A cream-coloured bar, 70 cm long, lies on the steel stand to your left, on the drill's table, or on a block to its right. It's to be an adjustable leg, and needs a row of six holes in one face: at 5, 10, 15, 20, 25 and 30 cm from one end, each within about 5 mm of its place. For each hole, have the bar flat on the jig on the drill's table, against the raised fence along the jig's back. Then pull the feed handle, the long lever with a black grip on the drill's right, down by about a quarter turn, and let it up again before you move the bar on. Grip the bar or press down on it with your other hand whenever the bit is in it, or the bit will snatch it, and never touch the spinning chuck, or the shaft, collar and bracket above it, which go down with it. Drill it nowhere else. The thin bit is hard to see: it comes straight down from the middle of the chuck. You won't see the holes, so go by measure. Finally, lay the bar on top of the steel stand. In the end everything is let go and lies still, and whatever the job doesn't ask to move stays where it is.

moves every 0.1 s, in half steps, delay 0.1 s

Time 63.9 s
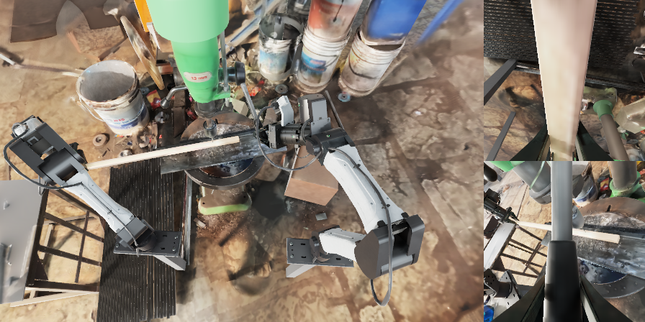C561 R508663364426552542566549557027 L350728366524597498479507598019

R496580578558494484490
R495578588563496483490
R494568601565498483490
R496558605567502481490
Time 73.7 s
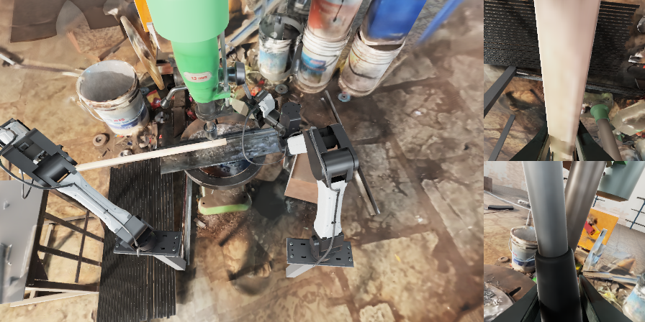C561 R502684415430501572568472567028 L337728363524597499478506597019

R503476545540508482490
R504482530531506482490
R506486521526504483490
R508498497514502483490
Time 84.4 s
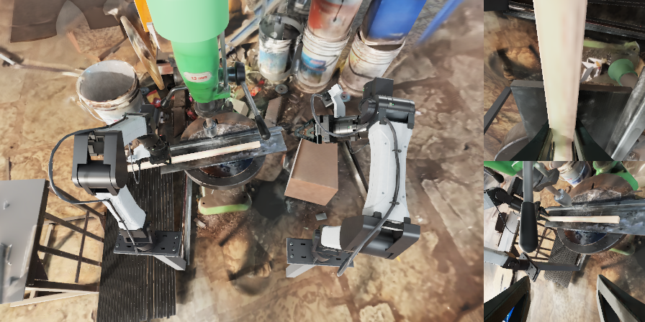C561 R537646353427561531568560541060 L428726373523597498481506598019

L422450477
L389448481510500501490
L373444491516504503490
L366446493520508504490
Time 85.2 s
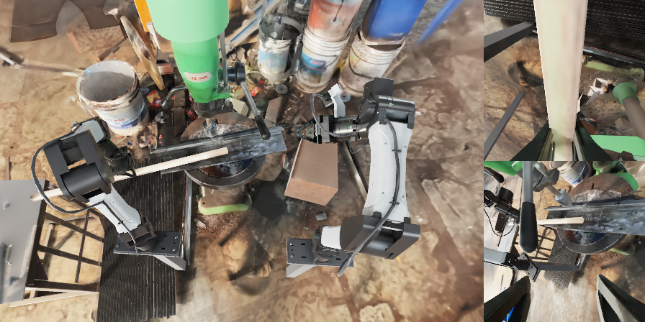C561 R537646353427561531568560541060 L395723358527596492475515596019

L353458505518492510490
L353462502513478509490
L350464499512468510490
L347464502512456510490
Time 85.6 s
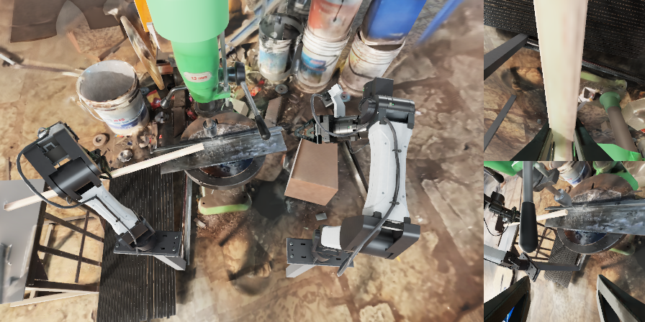C561 R537646353427561531568560541060 L374723355528596497466513593019

L346464501511448512490
L344464500511442512490
L340464499508434515490
L340464489507430514490
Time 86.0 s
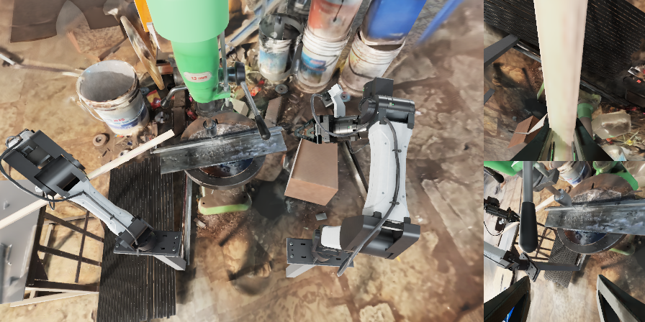C561 R537646353427561531568560541060 L352725353527596505444512582019

L345462480507428514490
L351466464507430514490
L358468453507430514490
L371470435505434512490
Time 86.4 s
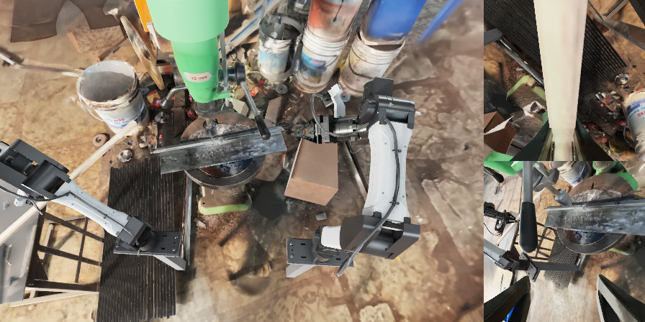C561 R537646353427561531569560541060 L333729348524597511422512561019

L380472422507436514490
L389472412505440515490
L391472406505442515490
L387472405506444518490
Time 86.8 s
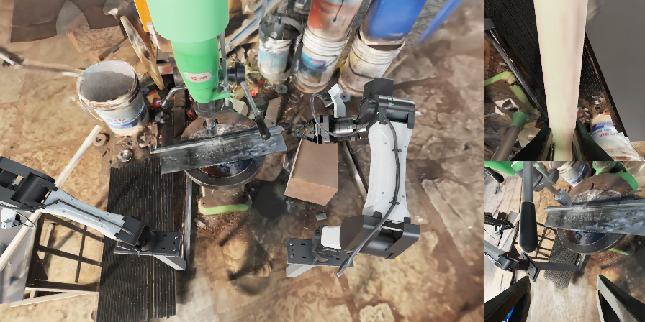C561 R537646353427561531569560541060 L317735331520597517405515529019

L385472403504446520490
L393468413504452520490
L401464422503456521490
L416454441501464520490
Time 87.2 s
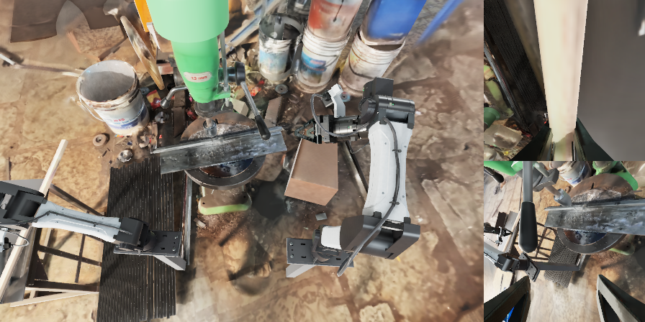C561 R537646353427561531569560541060 L305742314515597520401515503019

L426448454503470518490
L435446465500476518490
L443448471501482517490
L453448478500486516490
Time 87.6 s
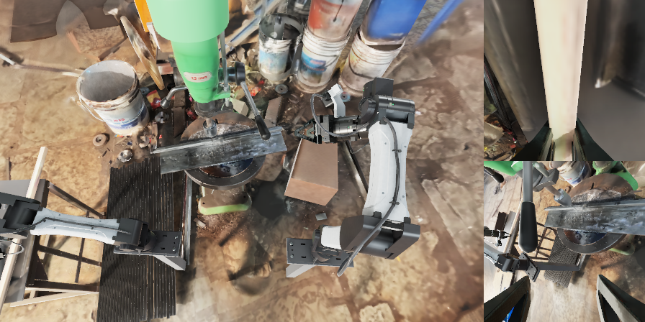C561 R537646353427561531569560541060 L299743308511597522401513491019

L459448483500488516490
L464448487500490516490
L464448487500490516490
L464448487500492516490
L464448487500492516490
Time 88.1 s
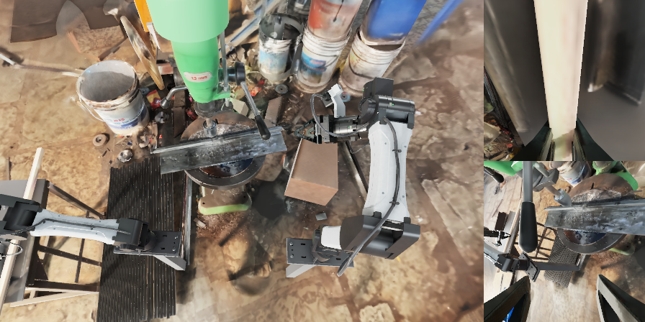C561 R537646353427561531569560541060 L298743307510597522401513489019

L465448488500492516490
L471454494501496514490
L482462500502498510490
L488470505502502507490
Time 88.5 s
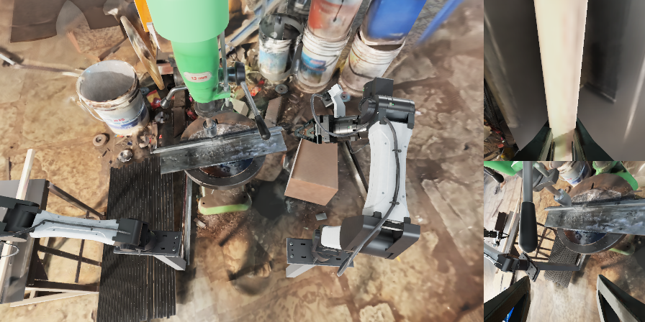C561 R537646353427561531569560541060 L294741304506597522402510484019

L491472508502502507490
L492476506502502507490
L495480506502502504490
L498482506
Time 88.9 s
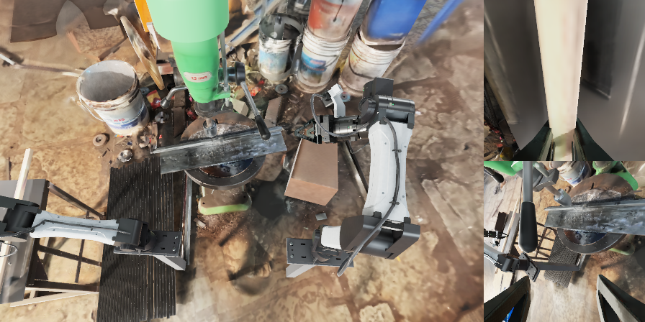C561 R537646353427561531569560541060 L294739304505597522402509484019

L493482505500502506490
L495482503
L496482502
L499484502
L502492501
L504502501
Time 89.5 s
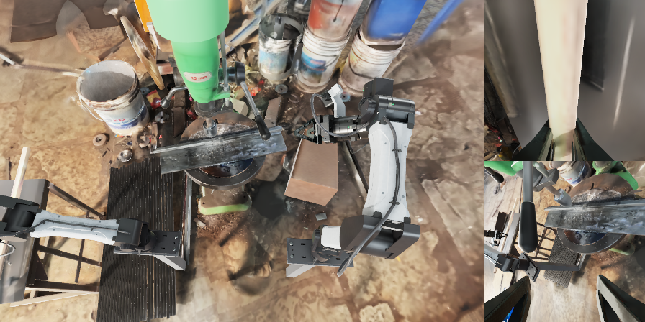C561 R537646353427561531569560541060 L293736304503597522402507484019

L506510500
L506510500
L506510500
L506510500
L506510500
L506510500
L506508500
L503508500
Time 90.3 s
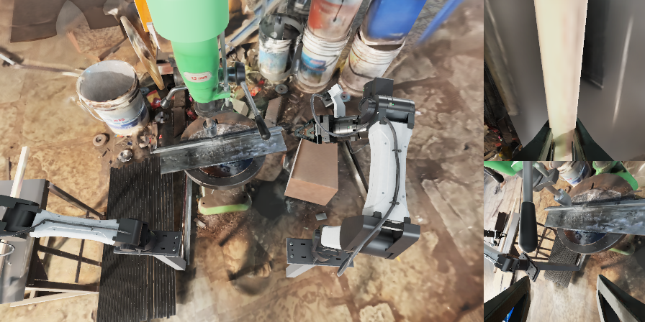C561 R537646353427561531569560541060 L293736304503597522402507484019

L503506500
L500504500
L500504500
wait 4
L500514500
L500526500
L500538500
L507544501
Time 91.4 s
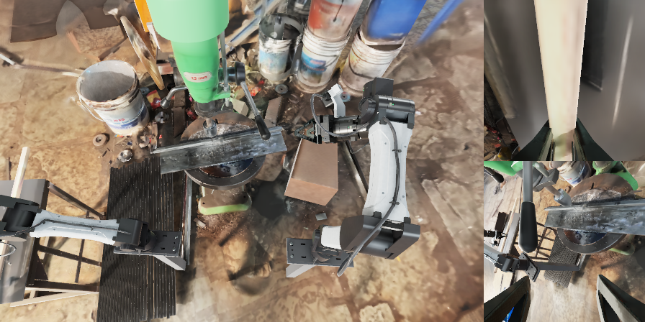C561 R537646353427561531569560541060 L292738304502597522401505484019

L508542499
L511542499501500493490
L511536499501500493490
L510534501501500493490
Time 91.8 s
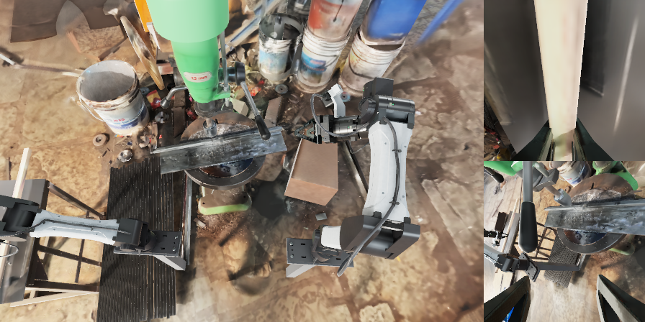C561 R537646353427561531569560541060 L292739304501597522401505484019

L511534502501500493490
L511534502501500493490
L511534502501500493490
L511534502501500493490
L510532501501500493490
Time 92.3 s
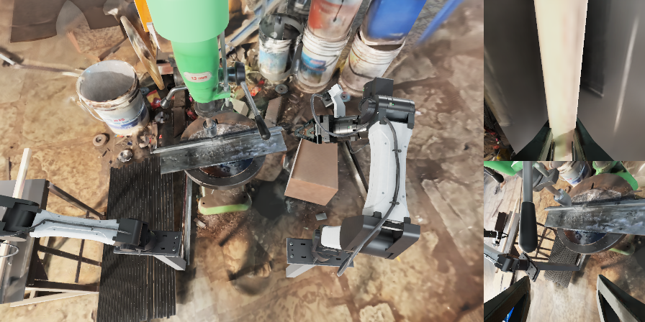C561 R537646353427561531569560541060 L292740305501597522401505484019

L510530501501500493490
L507524501
L504514501
hold
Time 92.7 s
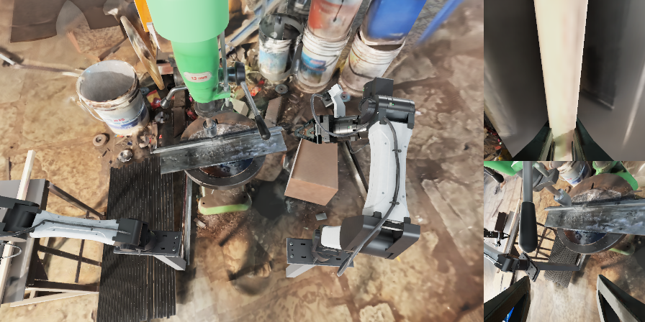C561 R537646353427561531569560541060 L293743305504597522401507484019

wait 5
L502502501500500500540
L500502500500500500540
L501504498500500500531
L501504490
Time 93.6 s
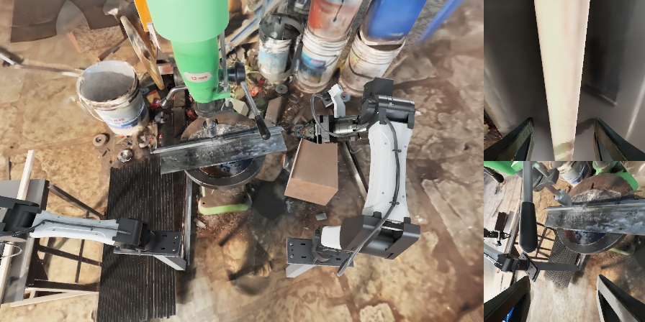C561 R537646353427561531569560541060 L293743306504597525401508485057

L501504490493500499500
L502504491493500499500
L502504491
L502504491
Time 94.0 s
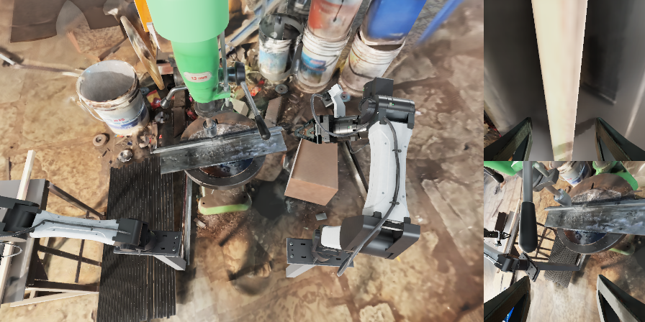C561 R537646353427561531569560541060 L293743306503597525401507485059

L504504493
L504504495
L503504497
L504502498
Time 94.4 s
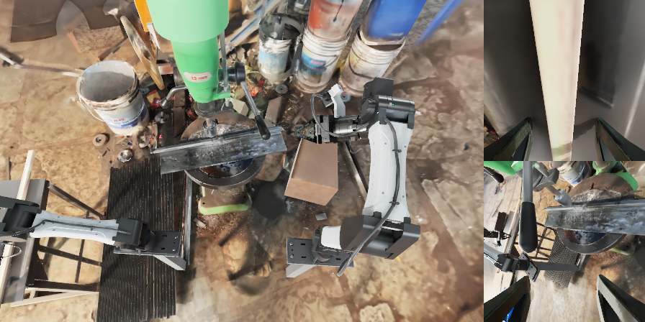C561 R537646353427561531569560541060 L293743305503597523401507485059

L503488500
L504476501
L502448501
L497422500
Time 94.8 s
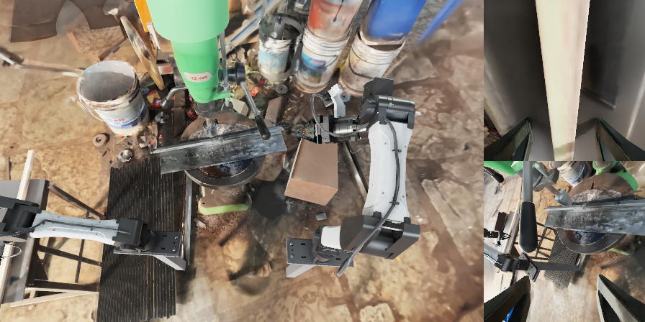C561 R537646353427561531569560541060 L294743305505597523402509485059

L492402501501500508500
L494392500501500511500
L498396499501500511500
L500406500501500511500
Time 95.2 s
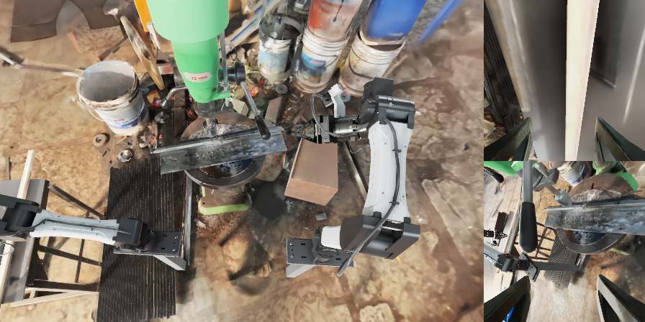C561 R537646353427561531569560541060 L296735305508597523402511485059

L499428502502500510500
L499444502502500507500
L499460502
L496466502500500506500
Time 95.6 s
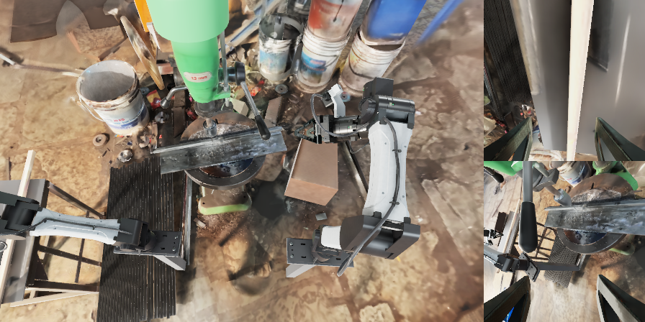C561 R537646353427561531569560541060 L297726305506597523402509485059

L495468503502500507500
L493468502502500507500
L493468502502500507500
L493468502502500507500
L495470503502500507500
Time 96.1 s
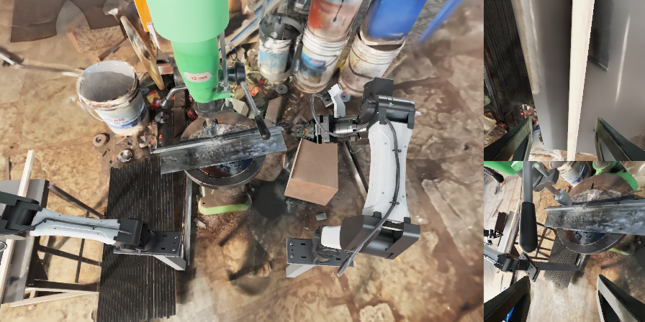C561 R537646353427561531569560541060 L297725305505597523402509485059

L495478503
L497490503
hold
L503506500
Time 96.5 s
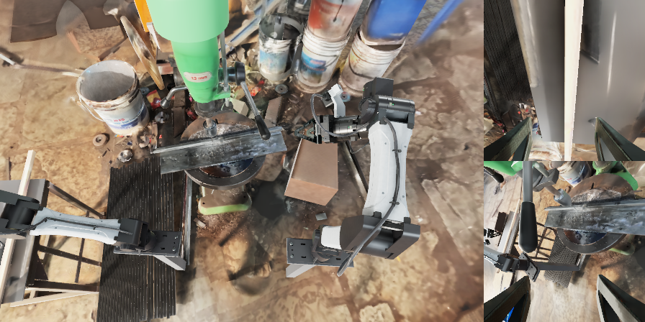C561 R537646353427561531569560541060 L296721305502597523401505485059

L502506501
L502506501
L502506501
L502506501
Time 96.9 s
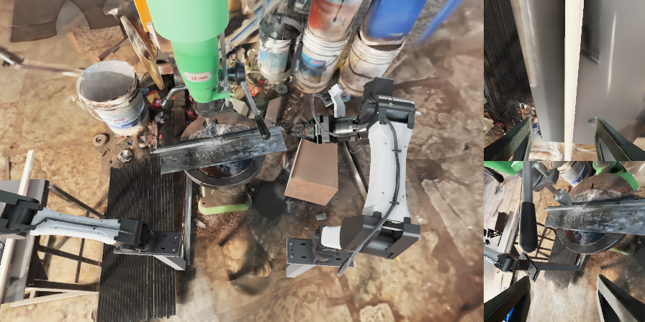C561 R537646353427561531569560541060 L296721305502597523401506485059

L502506501
L502506501
L502506501
L502506501
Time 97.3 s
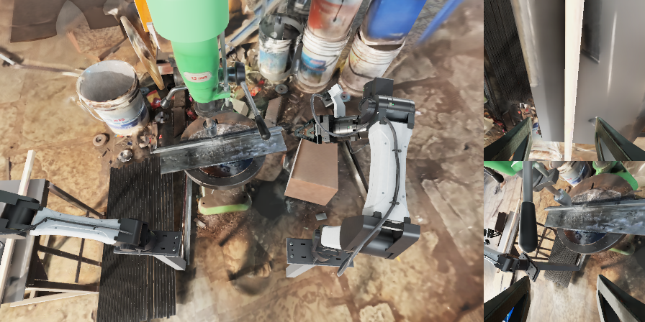C561 R537646353427561531569560541060 L296721305502597523401506485059

L503506500
L501506498
L503506500
L503506500
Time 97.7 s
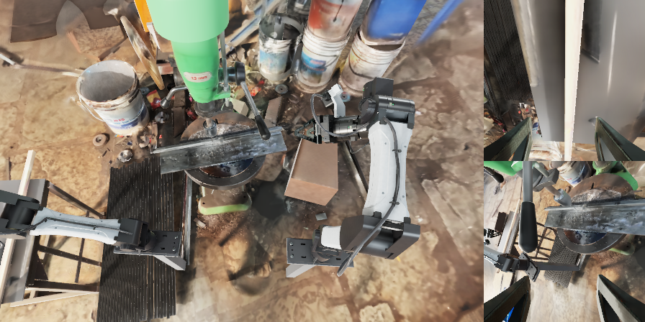C561 R537646353427561531569560541060 L296721305502597523401506485059

L503506500
L503506500
L503506500
L503506500
L503506500
L503506500
done
